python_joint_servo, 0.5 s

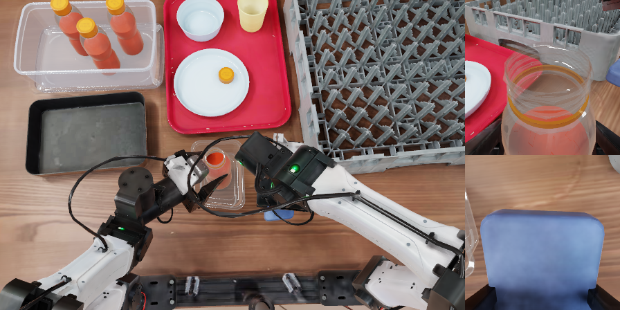R joints 48 84 59 -61 5 54, 186 -72 105, 11 -2 -99, -12 -99 1, 50. L joints -22 70 7 42 33 12, 245 64 120, 55 -79 -28, -82 -57 0, 60. Camera 24 31 890, 30 -1 -95, -3 -100 0
right.servo_j([0.842, 1.463, 1.027, -1.065, 0.094, 0.942])
right.gripper.move(0.050)
left.servo_j([-0.378, 1.214, 0.122, 0.724, 0.583, 0.216])
left.gripper.move(0.060)

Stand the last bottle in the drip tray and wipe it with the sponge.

right.servo_j([0.914, 1.473, 0.687, -0.727, 0.077, 0.844])
right.gripper.move(0.040)
left.servo_j([-0.385, 1.235, 0.094, 0.670, 0.549, 0.207])
left.gripper.move(0.049)
